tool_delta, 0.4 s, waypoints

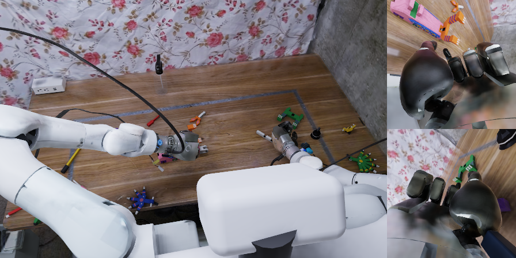R 397 1014 794, 58 37 73, 78 0 -62, 33, tips 1 -150 239, 2 -191 240, 9 -149 145, 31 -152 139, 49 -153 126. L -33 915 623, -9 81 57, 98 -3 19, 21, tips -31 156 225, -30 185 221, -17 158 128, 3 162 122, 21 171 111. Camera 1060, 0 78 62, 100 0 0

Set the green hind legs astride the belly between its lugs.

R497502570499501501502t500500500i500501500 L500500500500500500503t500501500i500499500
